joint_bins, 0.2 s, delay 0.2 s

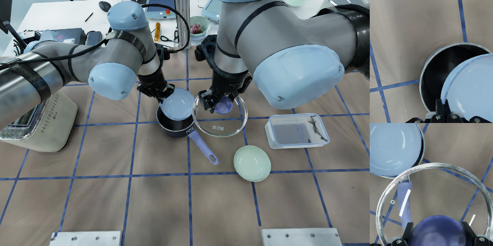R joints 106 -85 95 -101 -91 -9, 472 -102 267, -1 0 -100, 43 -90 0, 62. L joints -103 -109 -93 -67 87 -2, 559 96 176, -1 -4 -100, -17 -99 4, 3. Camera 223 -14 696, 42 4 -91, -2 -100 -5

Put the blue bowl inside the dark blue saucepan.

128 128 128 128 128 128 60 128 126 125 133 128 128 1
